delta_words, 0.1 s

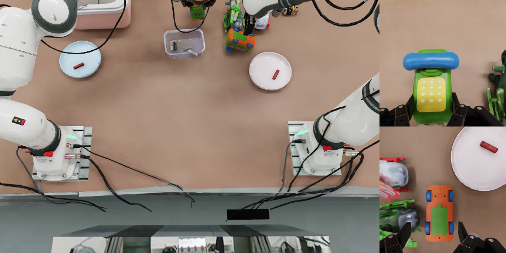R 222 887 694, -2 100 1, -9 0 -100, 78. L 24 924 824, -1 93 37, 100 1 1, 61. Camera 1030, -1 96 28, 100 1 0

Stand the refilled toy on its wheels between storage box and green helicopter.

R right 2 down 3 near 6 tipnear 1 cw 1 tipright 2 open 1 L right 3 down 19 tipnear 2 cw 1 close 41
